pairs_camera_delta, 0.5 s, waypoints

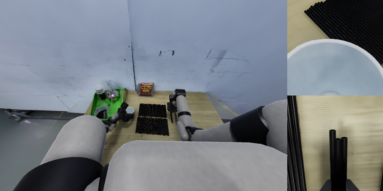R 236 137 782, -1 60 80, 99 9 -6, 10. L -110 136 746, 59 -11 80, 73 49 -48, 65. Base. Camera 699, 0 -69 -72

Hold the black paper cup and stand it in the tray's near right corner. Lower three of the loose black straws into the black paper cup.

R: position x=-49 y=-45 z=-40 rotation rx=+12.0 ry=-13.5 rz=+1.1 grip=-2 | L: position x=+0 y=+0 z=+0 grip=-1
